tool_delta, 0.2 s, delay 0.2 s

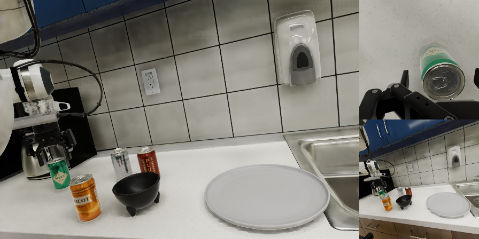R -472 197 720, 0 100 -3, -98 0 -21, 88. Camera 293, -3 17 98, 98 19 0

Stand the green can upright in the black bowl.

R493501516500497502499
